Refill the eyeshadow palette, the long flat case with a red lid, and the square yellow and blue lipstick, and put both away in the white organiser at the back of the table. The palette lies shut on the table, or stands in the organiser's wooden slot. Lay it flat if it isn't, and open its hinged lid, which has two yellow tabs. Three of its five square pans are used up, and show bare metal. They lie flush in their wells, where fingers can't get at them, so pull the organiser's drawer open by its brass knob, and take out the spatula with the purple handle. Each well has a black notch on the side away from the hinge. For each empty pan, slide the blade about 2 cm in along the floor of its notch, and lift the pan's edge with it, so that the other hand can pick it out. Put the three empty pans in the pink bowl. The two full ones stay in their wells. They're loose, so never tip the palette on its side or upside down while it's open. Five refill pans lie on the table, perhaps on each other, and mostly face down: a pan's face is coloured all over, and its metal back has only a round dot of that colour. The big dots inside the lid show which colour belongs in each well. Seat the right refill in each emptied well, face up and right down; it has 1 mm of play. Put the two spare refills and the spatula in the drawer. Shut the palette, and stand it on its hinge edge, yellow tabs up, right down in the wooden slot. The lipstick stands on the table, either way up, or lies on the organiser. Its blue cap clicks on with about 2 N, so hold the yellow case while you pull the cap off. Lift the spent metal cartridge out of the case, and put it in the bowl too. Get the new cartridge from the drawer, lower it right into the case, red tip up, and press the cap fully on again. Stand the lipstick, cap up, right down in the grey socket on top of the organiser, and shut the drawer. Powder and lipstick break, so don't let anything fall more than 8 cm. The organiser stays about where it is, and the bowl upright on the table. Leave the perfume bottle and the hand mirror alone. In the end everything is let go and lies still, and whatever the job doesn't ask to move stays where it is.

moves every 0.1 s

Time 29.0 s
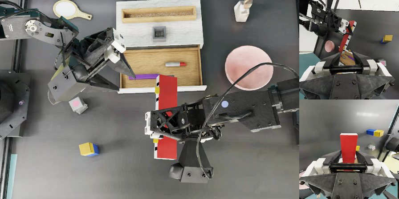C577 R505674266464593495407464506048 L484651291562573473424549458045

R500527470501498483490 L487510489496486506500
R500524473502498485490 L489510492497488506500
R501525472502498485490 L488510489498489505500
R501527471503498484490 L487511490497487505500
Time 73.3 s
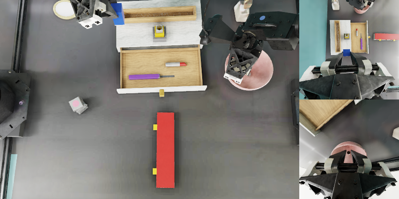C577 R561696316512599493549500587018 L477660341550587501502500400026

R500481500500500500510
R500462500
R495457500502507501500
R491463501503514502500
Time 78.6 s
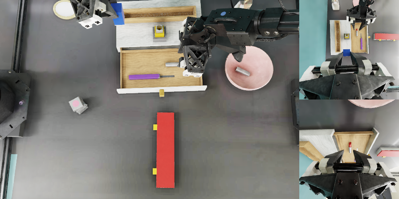C577 R518693321474597501498500400033 L477660341550587501502500400025

R499500495
R500500498
hold
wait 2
R499506499
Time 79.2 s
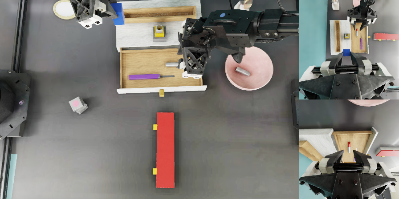C577 R518693320474597501498500400033 L477660341550587501502500400025

R498511499500499499500
R497513498500497499500
R497512498500497499500
R496509500
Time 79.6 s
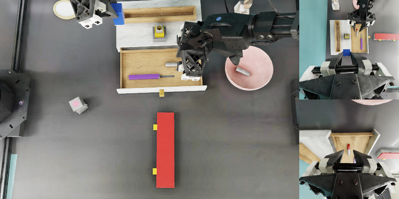C577 R517697320475597500499500400033 L477660341550587501502500400025

R496508500500497500500
R495507500500497501500
R495507500500497501500
R496505500
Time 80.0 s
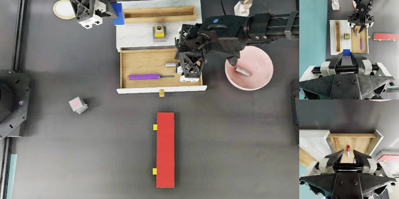C577 R517700320475597499501499400033 L477660341550587501502500400025

R497503500
R498501501
R498499501
hold
hold
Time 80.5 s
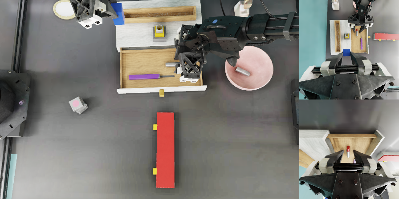C577 R516701320475597499502499400033 L477660341550587501502500400025

hold
R499499501501499500473
R499500501501499500473
R499500500500499500485
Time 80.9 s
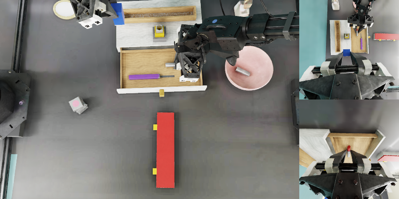C577 R516701320475597499503500400011 L477660341550587501502500400025

hold
hold
hold
hold
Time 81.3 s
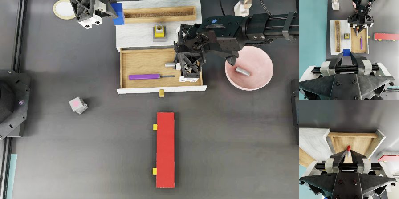C577 R516701320475597499503500400011 L477660341550587501502500400025

R500496500504493502490
R500491501508487505490
R500488501510483506490
R501484500511482507490
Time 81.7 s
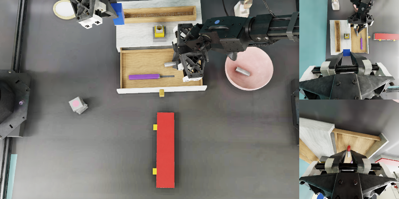C577 R515699321470595503519509402011 L477660341550587501502500400025

R502485499511483507490
R502484499512483507490
R502485499512483506490
R502485499513482506490
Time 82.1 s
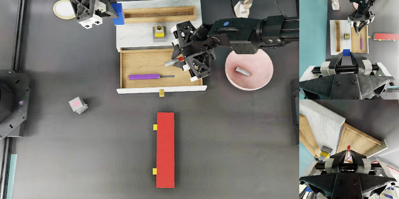C577 R515694321462592508538524411011 L477660341550587501502500400025

R503485499513483506490
R503485499513483506490
R502484499514483506490
R502485500514483506490
